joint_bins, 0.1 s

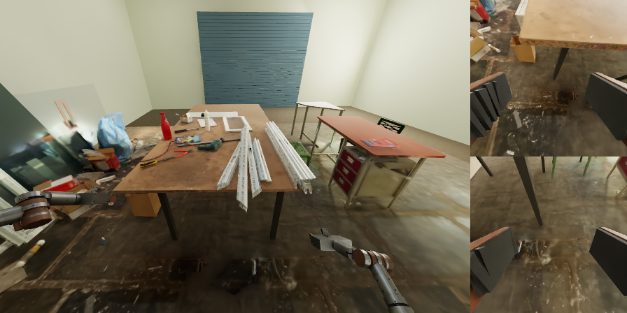R joints -101 79 112 -99 25 46 -10, 664 -444 -188, 74 3 -68, 0 -100 -4, 72. L joints -67 -13 90 -115 -32 42 -60, 707 618 52, 70 -2 -72, 2 -100 4, 72. Torso joints 348. Base. Camera 145 0 607, 87 0 -50, -1 -100 0

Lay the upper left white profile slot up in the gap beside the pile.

128 128 128 128 128 128 128 254 140 147 119 125 116 125 118 254 128 128 128 128
